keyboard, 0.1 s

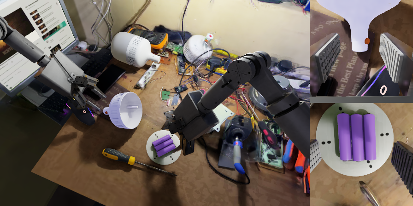R 50 564 200, -34 94 -7, -39 -7 92, 73. L -194 538 324, 53 83 -14, -25 0 -97, 45. Camera 623, 0 86 51, 100 0 0

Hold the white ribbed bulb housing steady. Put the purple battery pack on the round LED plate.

R> d5 r12 w1 z2 L> a5 r14 w1
